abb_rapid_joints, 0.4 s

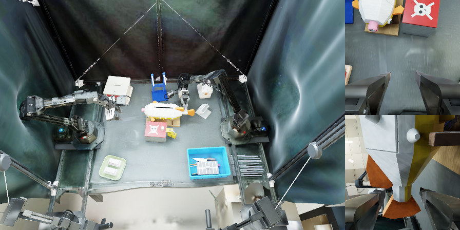R joints -47 42 1 50 112 -55, 122 -145 85, -98 4 -17, 17 -2 -98, 50. L joints 17 -41 52 -8 53 17, 48 244 160, 2 -46 -89, -100 -4 0, 40. Camera -690 -14 1340, 53 -3 -85, -4 -100 1
T_ROB_R: MoveAbsJ [-47.0,42.4,1.2,50.3,111.8,-55.4], vmax, fine, tool0;
T_ROB_R: g_MoveTo 49.5;
T_ROB_L: MoveAbsJ [16.8,-41.4,52.1,-7.7,52.5,17.5], vmax, fine, tool0;
T_ROB_L: g_MoveTo 39.7;

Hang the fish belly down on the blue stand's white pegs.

T_ROB_R: MoveAbsJ [-46.0,41.2,3.5,51.1,110.4,-56.6], vmax, fine, tool0;
T_ROB_R: g_MoveTo 50.4;
T_ROB_L: g_MoveTo 40.0;
